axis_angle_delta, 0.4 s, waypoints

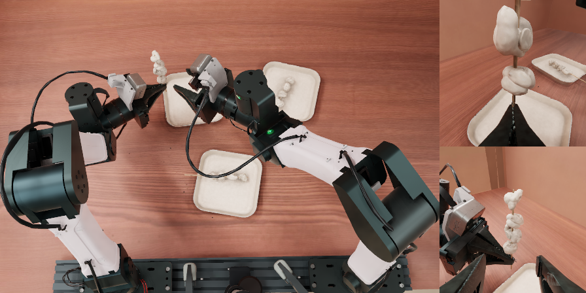R 388 106 200, 55 81 -20, 83 -56 -1, 45. L 420 172 111, 57 -81 -14, -81 -58 3, 1. Camera 19 28 894, 31 1 -95, -2 -100 -2

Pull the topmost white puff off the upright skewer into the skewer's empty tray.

right position: 2.4 3.3 2.1; rotation: 0.52 -0.85 -0.08 0.2; gripper: 4.4
left position: 0.0 0.0 0.0; rotation: 0.46 -0.88 -0.10 0.2; gripper: 0.0
